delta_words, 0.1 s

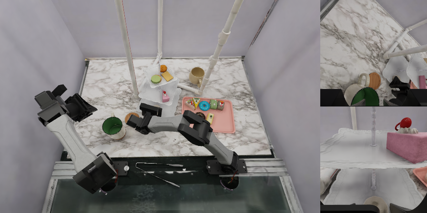R -30 915 495, 30 19 94, 95 0 -30, 62. L -307 718 373, 22 69 69, 77 -56 32, 32. Camera 961, 0 87 49, 100 0 0

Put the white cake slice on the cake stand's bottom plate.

R left 15 up 15 near 23 tipaway 1 tipleft 4 close 1 L right 0 tipaway 0 open 1
